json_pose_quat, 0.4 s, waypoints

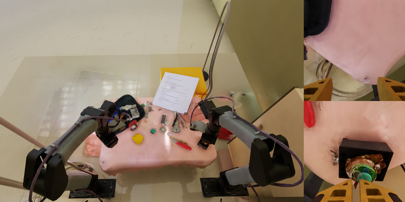R 209 -256 65, -6 -2 -100, 85 -52 -4, 3. L 202 239 101, 0 0 -100, -71 -71 0, 45. Camera -114 20 894, 57 1 -82, -1 -100 -1
{"right": {"position": [0.209, -0.256, 0.065], "rotation": [0.007, -0.872, -0.489, 0.029], "gripper": 0.003}, "left": {"position": [0.202, 0.239, 0.101], "rotation": [0.002, -0.924, 0.382, 0.001], "gripper": 0.045}}

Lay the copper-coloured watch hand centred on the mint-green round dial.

{"right": {"position": [0.216, -0.259, 0.076], "rotation": [0.002, -0.872, -0.490, 0.006], "gripper": 0.000}, "left": {"position": [0.202, 0.238, 0.101], "rotation": [0.004, -0.925, 0.380, 0.000], "gripper": 0.046}}
